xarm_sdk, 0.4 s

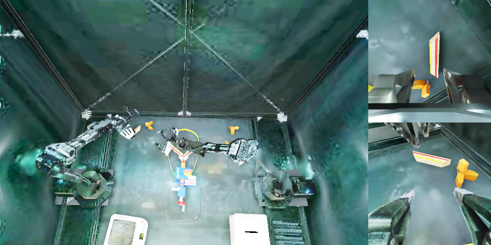R 252 148 65, 36 87 -34, 92 -38 1, 51. L 293 297 75, 24 -26 -93, 74 68 0, 43. Camera -226 20 1231, 44 -2 -90, 1 -100 2
right.set_servo_cartesian([251.9, 148.2, 65.0, 178.8, -69.8, 68.8])
right.set_gripper_position(826)
left.set_servo_cartesian([292.9, 296.8, 75.1, 180.0, 21.1, 132.6])
left.set_gripper_position(703)

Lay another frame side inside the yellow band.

right.set_servo_cartesian([251.9, 148.1, 64.4, 178.7, -69.8, 68.8])
right.set_gripper_position(845)
left.set_servo_cartesian([297.5, 303.3, 76.8, 179.7, 22.3, 135.0])
left.set_gripper_position(719)
